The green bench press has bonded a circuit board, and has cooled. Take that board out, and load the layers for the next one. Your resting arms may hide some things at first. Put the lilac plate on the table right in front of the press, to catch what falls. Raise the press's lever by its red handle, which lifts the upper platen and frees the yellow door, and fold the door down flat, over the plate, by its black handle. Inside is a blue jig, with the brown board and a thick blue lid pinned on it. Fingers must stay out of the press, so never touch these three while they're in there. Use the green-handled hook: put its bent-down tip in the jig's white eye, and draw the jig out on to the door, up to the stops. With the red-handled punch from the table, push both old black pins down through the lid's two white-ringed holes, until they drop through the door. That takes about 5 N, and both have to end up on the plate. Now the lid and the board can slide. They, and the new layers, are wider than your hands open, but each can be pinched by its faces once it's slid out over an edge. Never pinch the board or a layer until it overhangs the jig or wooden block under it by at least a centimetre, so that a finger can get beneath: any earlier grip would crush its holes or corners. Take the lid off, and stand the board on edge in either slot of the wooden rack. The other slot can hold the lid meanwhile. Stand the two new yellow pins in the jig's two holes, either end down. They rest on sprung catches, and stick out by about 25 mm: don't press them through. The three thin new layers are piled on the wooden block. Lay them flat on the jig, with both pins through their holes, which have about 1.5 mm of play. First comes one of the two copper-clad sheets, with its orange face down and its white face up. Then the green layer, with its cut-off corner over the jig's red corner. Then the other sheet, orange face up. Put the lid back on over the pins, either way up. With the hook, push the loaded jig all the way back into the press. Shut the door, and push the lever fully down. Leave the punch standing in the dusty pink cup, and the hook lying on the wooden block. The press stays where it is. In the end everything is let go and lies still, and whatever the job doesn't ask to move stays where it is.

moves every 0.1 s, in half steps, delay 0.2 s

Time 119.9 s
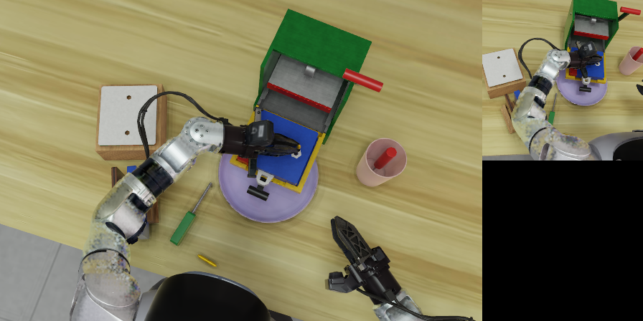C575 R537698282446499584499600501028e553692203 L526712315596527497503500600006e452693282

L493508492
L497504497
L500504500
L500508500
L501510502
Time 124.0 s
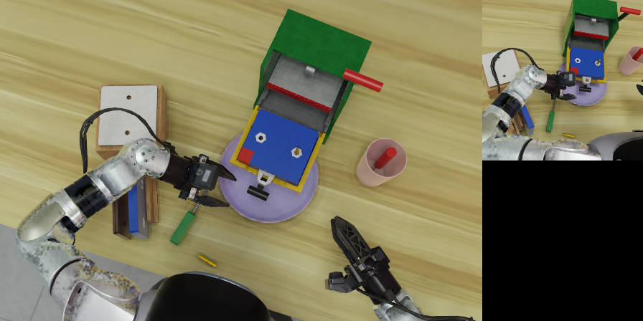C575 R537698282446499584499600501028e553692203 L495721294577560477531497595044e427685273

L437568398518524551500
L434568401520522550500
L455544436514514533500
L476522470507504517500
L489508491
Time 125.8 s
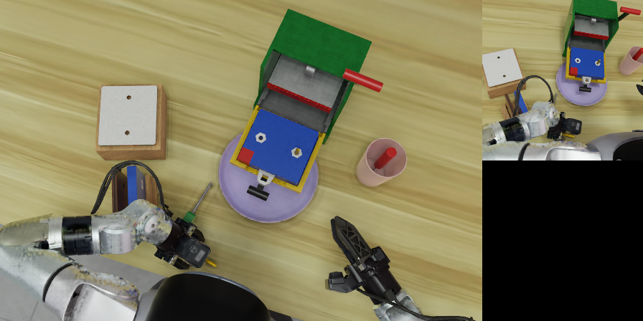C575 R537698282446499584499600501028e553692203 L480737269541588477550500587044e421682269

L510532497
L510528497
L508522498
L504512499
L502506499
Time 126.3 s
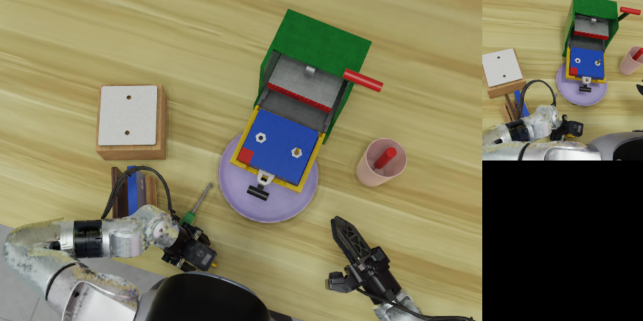C575 R537698282446499584499600501028e553692203 L483743268541588477550500587044e424686269

L498506501
L497506503
L498506501500498500460
L498506501500498500460
L498506507501496502471
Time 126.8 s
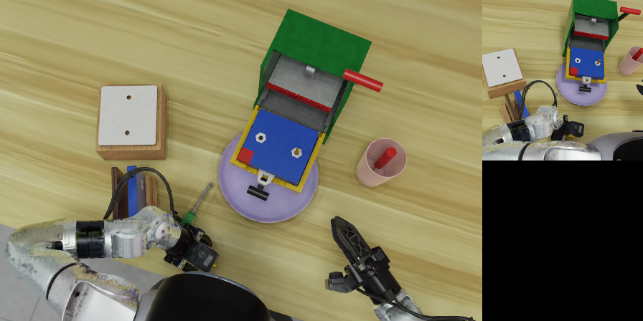C575 R537698282446499584499600501028e553692203 L483743268541588476551500586037e424687269

L496506508501498504491
L495506506501498504495
L495506506501496502495
L495506506501496502495
L495506506
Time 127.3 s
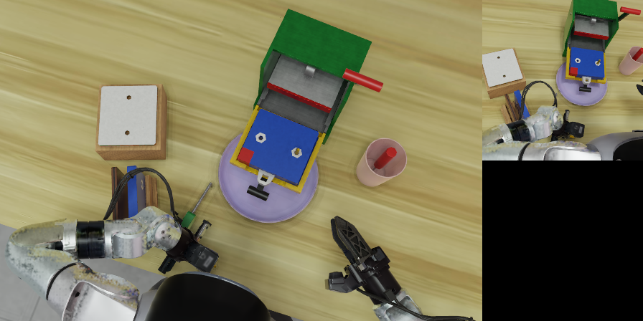C575 R537698282446499584499600501028e553692203 L484743267542588476551500586006e424686269

L495506506
L495506506
L495506506
L495506506
L495506506
L495498506
L495490506
L495468506
L500448500
L504458499
L506478498
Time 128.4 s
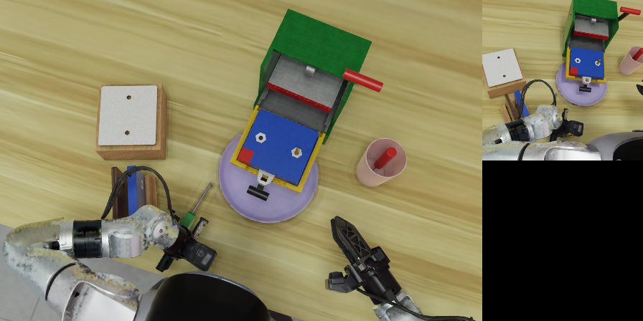C575 R537698282446499584499600501028e553692203 L482741269541589478549499587006e424685269

L504494499
L504496501
L504498501
L503498501
hold
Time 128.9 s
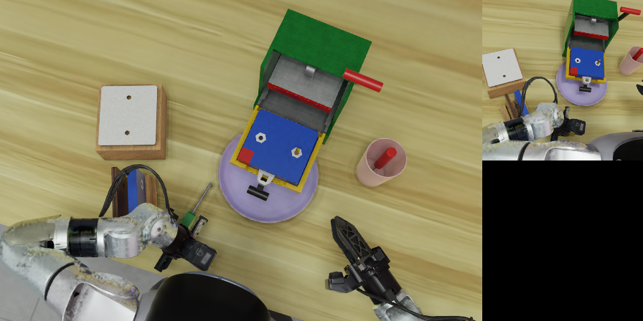C575 R537698282446499584499600501028e553692203 L483737269541588478549499587006e423684269

hold
hold
hold
L504496511507506502495
L508490520513512502495
L517480541528524504495
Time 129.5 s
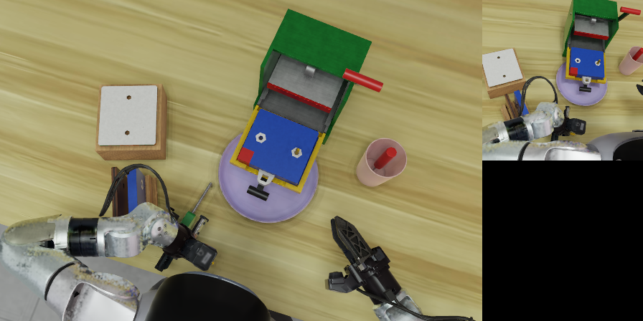C575 R537698282446499584499600501028e553692203 L483736269541588477550499587006e424683271

L523472554539534503495
L528464565547542502495
L528464563546546500495
L528464563549548497495
L528466565549546497495
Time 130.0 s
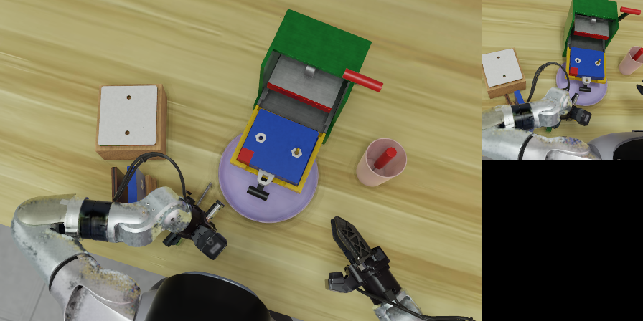C575 R537698282446499584499600501028e553692203 L488730280537593491568480571006e428680278

L528466565551546495495
L530464564552546492495
L529464560553546488495
L532462561553544488495
L531462560553544488495
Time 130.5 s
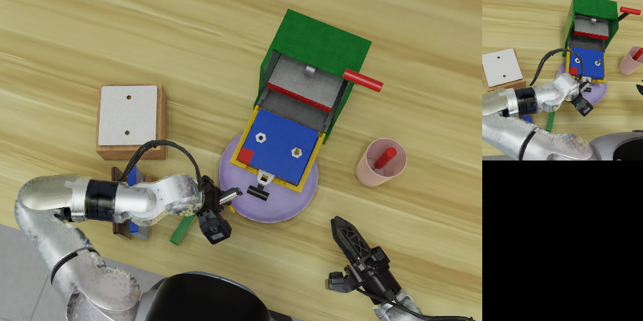C575 R537698282446499584499600501028e553692203 L495722294542590512585457531006e431674283

L530460558555544487495
L527462554557544487495
L527464554557544487495
L527466552557544489495
L524466551558542491495
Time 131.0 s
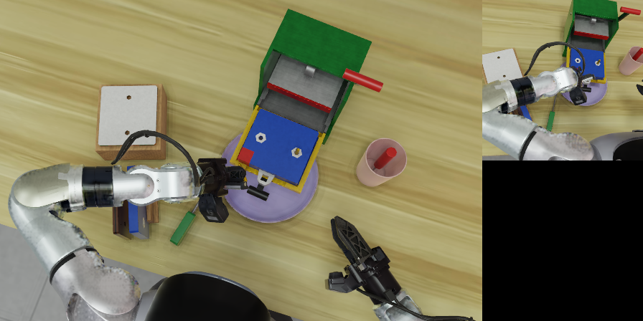C575 R537698282446499584499600501028e553692203 L502714305558577528582445482006e431670284

L524468549558542492495
L521470548559542494495
L519474547560542496495
L517478543560544498495
L514484540559544503495
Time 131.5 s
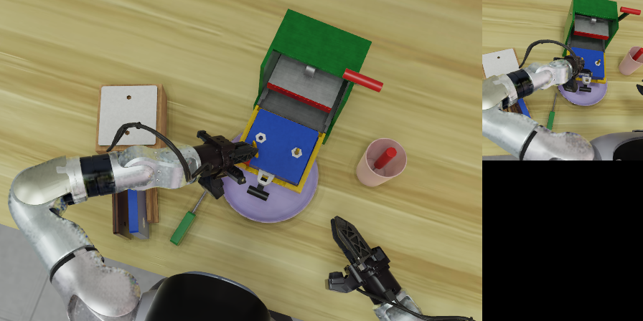C575 R537698282446499584499600501028e553692203 L507708314573559534564457436006e432668285

L512488538558544505495
L509498535552542507495
L505508530549538508495
L501522523531524505495
L500532515517510501495
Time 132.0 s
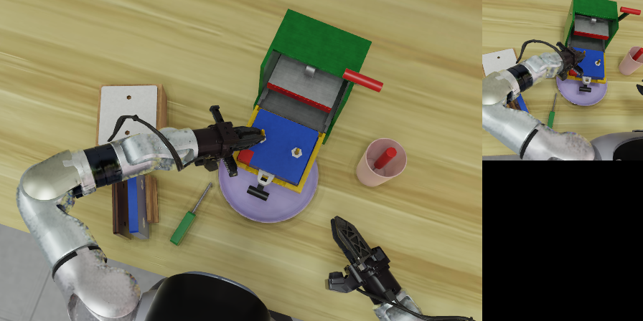C575 R537698282446499584499600501028e553692203 L510708320583548528537489408006e434669287

L501522510508502500495
L501504510506500498495
L501490510
L502490508
L502490508
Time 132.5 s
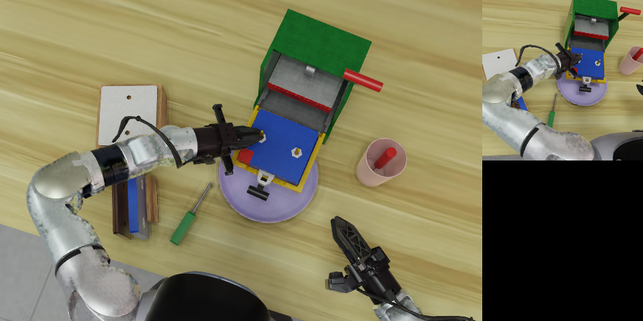C575 R537698282446499584499600501028e553692203 L510713321584548526531498405006e436672287

L502490508
L502490506
L504492505
L501494504
L501496502
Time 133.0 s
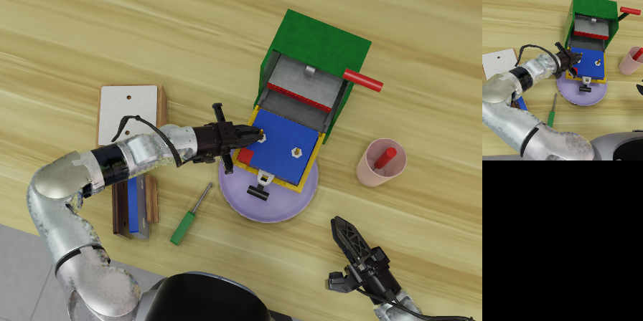C575 R537698282446499584499600501028e553692203 L510713322584547526530499405006e436672287

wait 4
L499502498
hold
L497506497
L494510495
L493514492e501486504
L493518490e504484505
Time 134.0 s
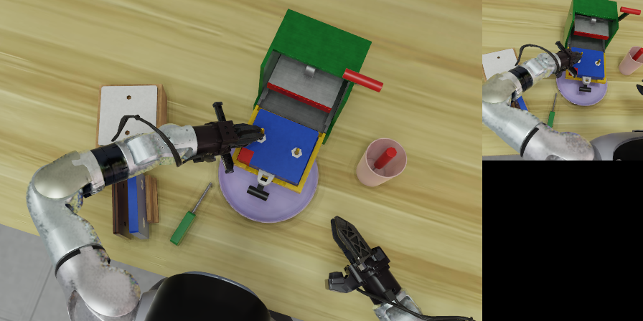C575 R537698282446499584499600501028e553692203 L510712322585546526530499405006e436672287

L493518492
L494516494
L497508499
L498508501
L499510503
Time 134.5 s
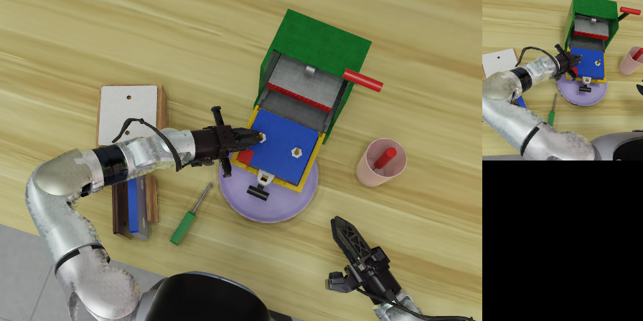C575 R537698282446499584499600501028e553692203 L509714321585546526529500404006e436670288

L499514504
L498516507e513492509
L498516507e516490510
L496518508
L495524504
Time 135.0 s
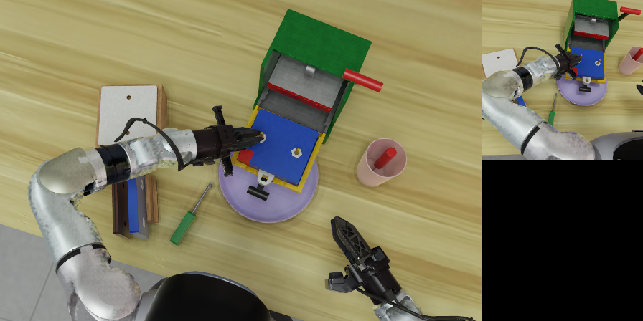C575 R537698282446499584499600501028e553692203 L510715321585546526529501404006e437670289

L497520503
L496522501
L497520499
L497514497e510496505
L497510499e508492504
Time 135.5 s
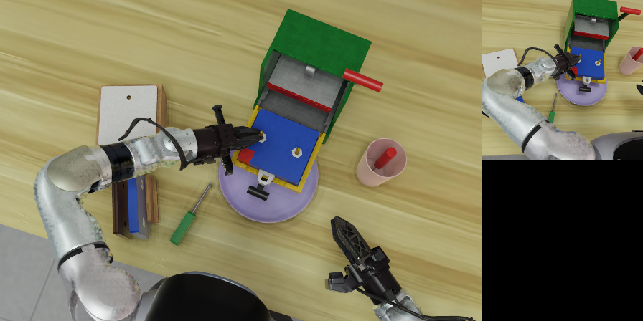C575 R537698282446499584499600501028e553692203 L510717322585546527530500405006e439670289

L497508499
L497510497
L497508497
L497508499
L497508499
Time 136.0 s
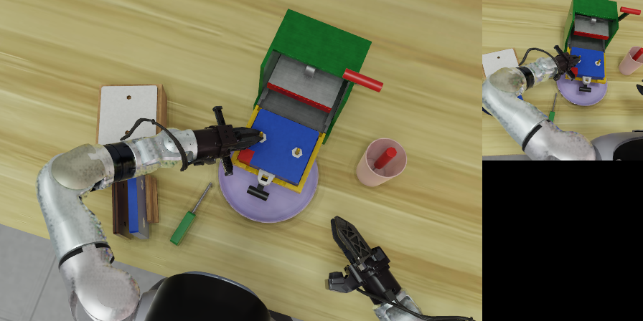C575 R537698282446499584499600501028e553692203 L510718322585546527530500405006e440670290

L497504499
hold
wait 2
L500502500500500500515
L500502500500500500515
L499500503500500500511
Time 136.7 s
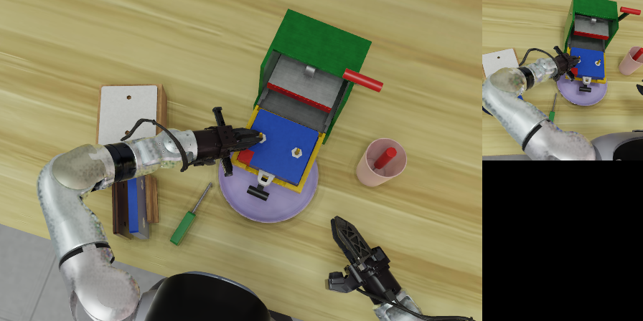C575 R537698282446499584499600501028e553692203 L510719322585546526530500405008e440670290

L501496502
hold
L501496502
L501498502
L501498502
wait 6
L497494499
L493490498
L481478493
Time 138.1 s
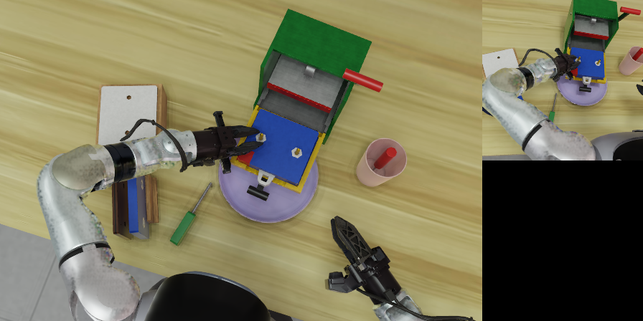C575 R537698282446499584499600501028e553692203 L509719322585546526530499404020e440670290

L475472487
L478462475488492489500
L487460464476482478500e467476483
L494454460466472464500e469484480
L496454459458468461500
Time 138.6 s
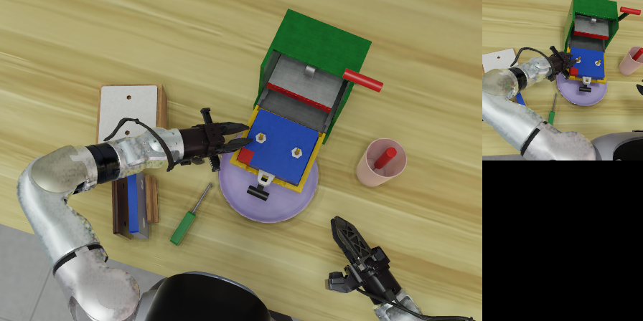C575 R537698282446499584499600501028e553692203 L504712321585544529534497406020e435666288

L495452462453466458500
L493450464452468458500
L490446468450468459500
L485446471448470460500
L482448474447472464500
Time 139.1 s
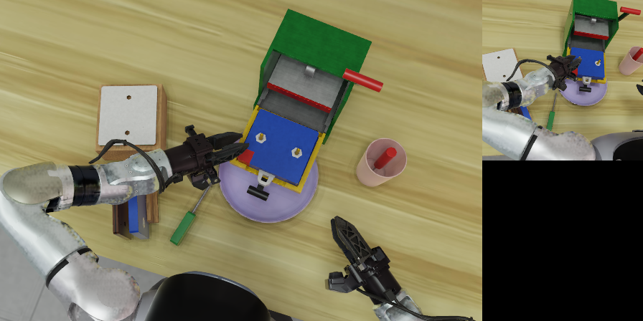C575 R537698282446499584499600501028e553692203 L502701315587529541550458424020e427662282

L478450475446474467500
L476456478447480470500
L475460480448484474500
L474468483450488480500
L471470486449490482500
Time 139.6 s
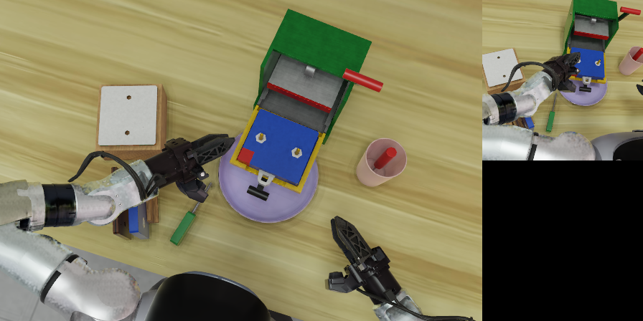C575 R537698282446499584499600501028e553692203 L496689313583524551548424457020e421656274

L469476489450494486506
L468478491450496488506
L463482497453496491512
L460484500454496493509
L458486505455498495513
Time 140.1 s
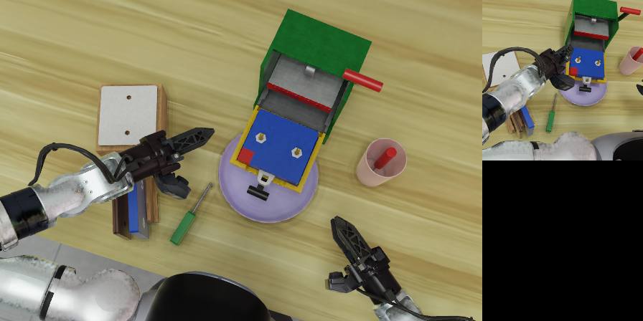C575 R537698282446499584499600501028e553692203 L487680312581533548541409492029e417649264

L454486508456500499509
L447488510457500503513
L441488514458502505509
L440494516461502508505
L441496518465502509500
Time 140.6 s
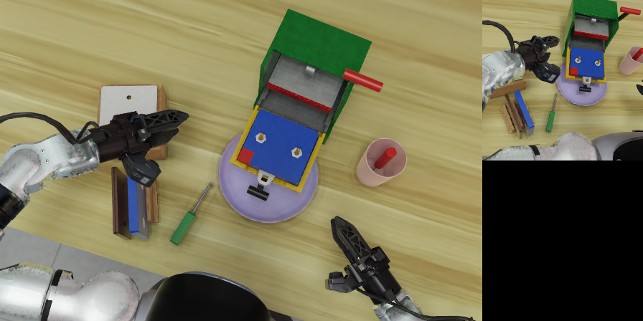C575 R537698282446499584499600501028e553692203 L476678315579548537543412522049e417648262

L439504519470500511508
L438508521473500513508
L434518523476500516513
L432528523479498519509
L429540522484496522513
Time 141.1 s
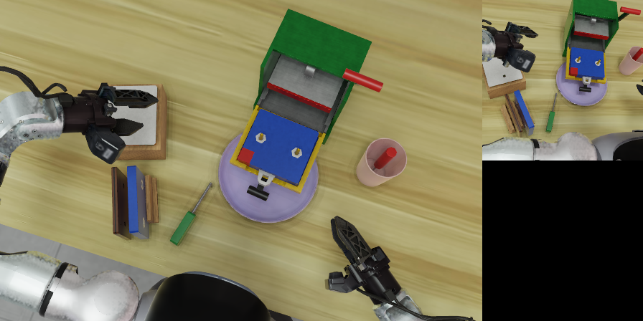C575 R537698282446499584499600501028e553692203 L463680320573564523553425541061e419650269

L427550521488496523509
L426566519492494521516
L428574516498492521512
L440568510503492516506
L453560504504494513500e498530501
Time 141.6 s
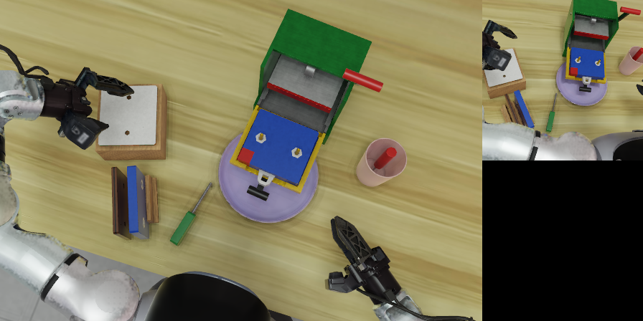C575 R537698282446499584499600501028e553692203 L449691325562576519562438548084e423655277

L465552500505494509500e492524494
L471546501508494506500
L475542501510494505500
L474546498508494506500
L478550496509494503500
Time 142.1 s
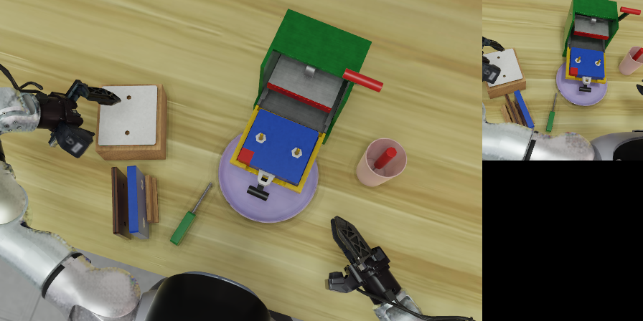C575 R537698282446499584499600501028e553692203 L441703325556579525563440548084e423660277

L478554496509494503500
L477560494511494503500
L477562494513492500500
L472570490516490497500
L469574489517490495500
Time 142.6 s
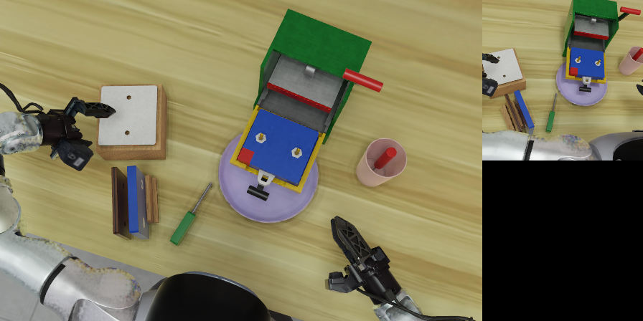C575 R537698282446499584499600501028e553692203 L438714324554578533562437547084e420663274

L479548492512494498500
L487520498504496501500
L489504497
L491506492
L493506492
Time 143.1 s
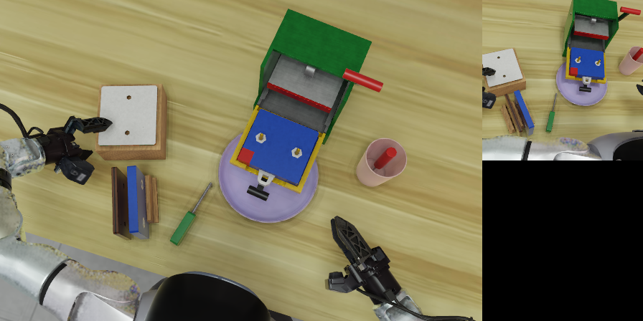C575 R537698282446499584499600501028e553692203 L435725324554572542558431544084e419667272

L491504492
L493504492
L494504494
L497502497
hold
hold
